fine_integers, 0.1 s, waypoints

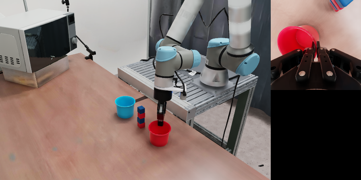R 468 95 68, 12 10 -99, -73 -67 -15, 7. Camera 1054 710 713, -51 -70 -50, -81 59 0
46838,9545,6768,-27446,12079,-976,694

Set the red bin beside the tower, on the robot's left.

46779,9553,6803,-27470,12064,-872,4028
